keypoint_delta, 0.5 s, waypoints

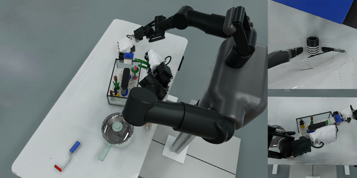R -53 975 844, 0 100 0, -99 0 -17, 38, tips -30 95 192, -31 166 205, -32 117 142, -51 122 141, -69 129 139. L 77 791 608, -35 87 35, 41 -19 89, 14, tips 12 105 198, 12 153 207, 20 115 147, 38 118 146, 56 125 146. Camera 1002, 0 86 51, 100 0 0

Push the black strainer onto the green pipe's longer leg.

R500505501505500500493499499t500501500i500499500 L500500500494503487506497513t500500500i500500500l500500500
